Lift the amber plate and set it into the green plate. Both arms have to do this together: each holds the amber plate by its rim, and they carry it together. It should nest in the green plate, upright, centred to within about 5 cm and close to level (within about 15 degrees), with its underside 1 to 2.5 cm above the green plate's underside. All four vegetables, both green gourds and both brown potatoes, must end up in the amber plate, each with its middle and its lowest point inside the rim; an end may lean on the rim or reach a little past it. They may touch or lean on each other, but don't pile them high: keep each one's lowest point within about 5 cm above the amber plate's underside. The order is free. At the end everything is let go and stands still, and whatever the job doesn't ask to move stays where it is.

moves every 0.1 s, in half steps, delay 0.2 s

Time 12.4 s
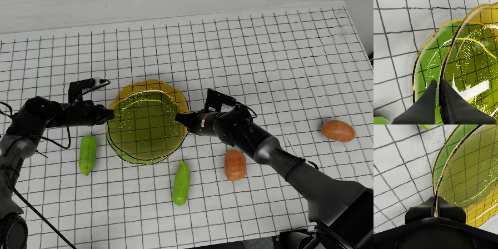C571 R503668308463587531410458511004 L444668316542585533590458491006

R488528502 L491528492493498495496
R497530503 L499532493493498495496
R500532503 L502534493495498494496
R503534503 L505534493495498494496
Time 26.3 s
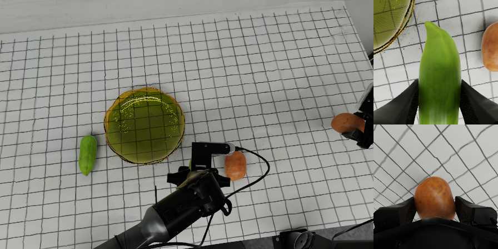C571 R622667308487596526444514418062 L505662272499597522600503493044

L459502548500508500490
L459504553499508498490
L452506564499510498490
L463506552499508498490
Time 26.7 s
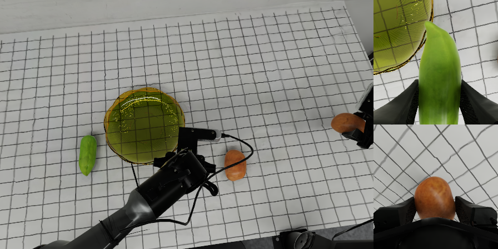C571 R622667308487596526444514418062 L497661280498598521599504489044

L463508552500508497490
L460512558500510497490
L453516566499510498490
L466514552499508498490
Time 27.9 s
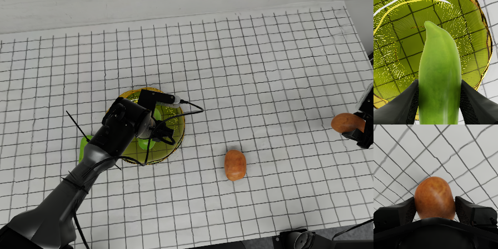C571 R622667308487596526444514418062 L473663303503598518597502477044

L450512543504506499490
L444512545504506499490
L435512550506508498490
L450512540504506499490
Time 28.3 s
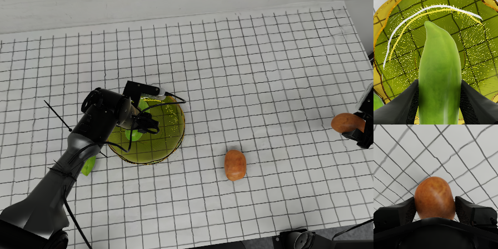C571 R622667308487596526444514418062 L464664310504598518596501473044

L462528532504504499490
L472540526
L475548523503504497490
L474550519
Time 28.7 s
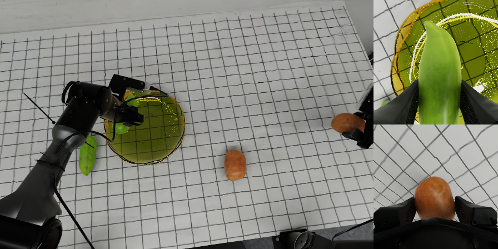C571 R622667308487596526444514418062 L456666315505598520596501471044

L482548513
L491542508
L498538504
L500534506
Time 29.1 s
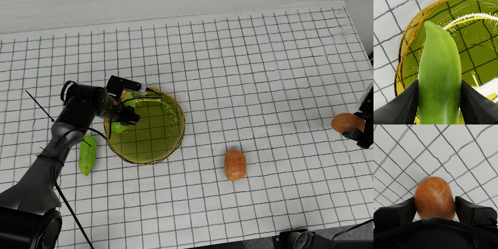C571 R622667308487596526444514418062 L453671316506598520595501469044

L500532506
L498532504
L500534503
L498528501
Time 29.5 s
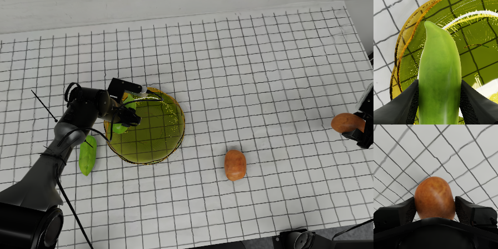C571 R622667308487596526444514418062 L453674317506598521595501469044

L500522503
L500518503
L500516503
L500516503
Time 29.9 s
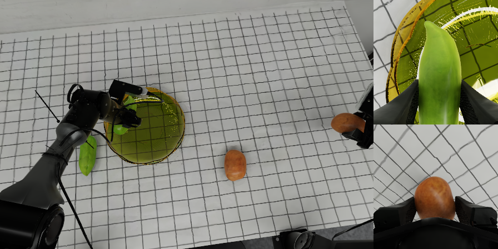C571 R622667308487596526444514418062 L453676317506598520595501469044

L498514501
L498512501
L498508501
L498504501
hold
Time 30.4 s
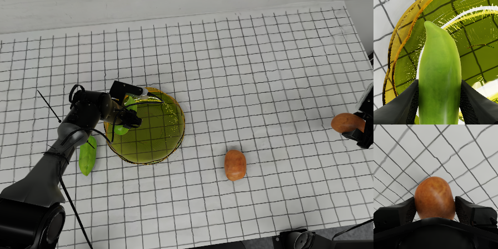C571 R622667308487596526444514418062 L453678317506598520595500469044

hold
hold
R470492505501498502490 L500500500500500500514
R441484508500496503490 L500500500500500500514
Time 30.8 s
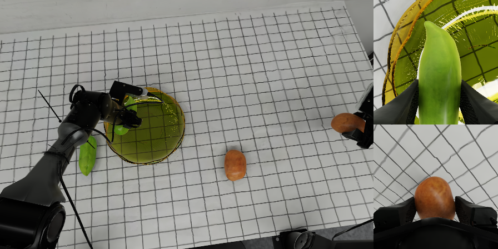C571 R622667308487596526444514418062 L453678317506598520595500469044

R447486506 L500500500500500500511
R436486502500496503490
R425486495500496503490
R414484494500494503490
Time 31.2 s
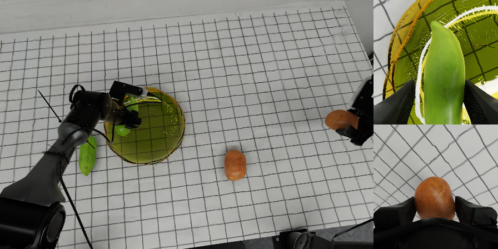C571 R615665310486595526446515417062 L453678317506598520595500469056

R434488496
R437488493498496501490 L500486497
R428488490498496501490 L499472496
R417486489498496501490 L499460493
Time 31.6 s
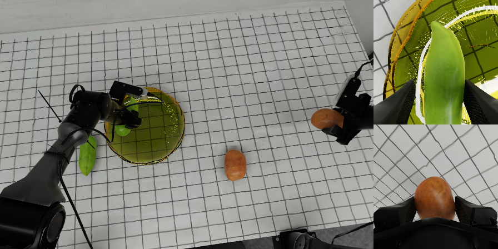C571 R603662309484595526449514415062 L453678317506598520595500469056

R434490490 L499460496
R434492496500496503490 L493442495503498500506
R428492498498494501490 L488428492503498500506
R418490502498494501490 L484416490
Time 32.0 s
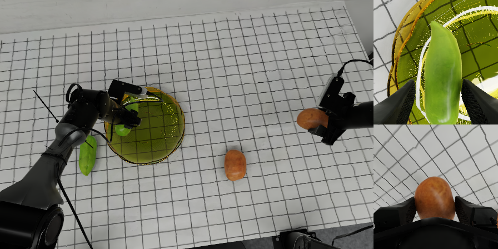C571 R591660309482595525451514414062 L453674316507598520595500469059

R435492500 L486430493
R438494510498496501490 L464448494501492502500
R433494520498496501490 L439462496498484501500
R425492529500494500490 L419464498498480501500
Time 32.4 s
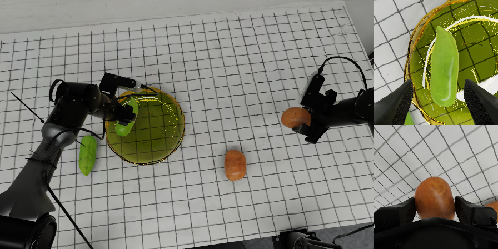C571 R580658310481595523454512412062 L450664316507597521596500471062

R440496522 L436468499500484503500
R440498522498496501490 L436470496501484502500
R433500526498496501490 L430472494501482502500
R425500532498494501490 L418472493501478502500
